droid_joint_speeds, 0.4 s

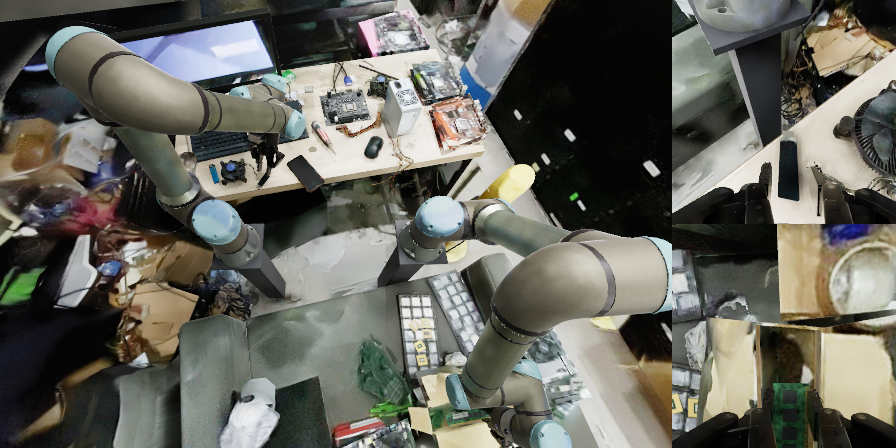R joints 272 -54 116 -152 -91 84, -526 -463 -92, 0 0 -100, -99 -15 0, 29. L joints 53 -84 128 -104 -95 -6, 282 235 45, -46 26 -85, 49 87 0, 34. Camera -347 -6 991, 40 -2 -92, -3 -100 1

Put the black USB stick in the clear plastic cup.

[0.00, 0.22, -0.02, -0.21, 0.00, 0.00, 1.00, -0.01, 0.12, 0.06, -0.18, 0.00, 0.01, 0.61]
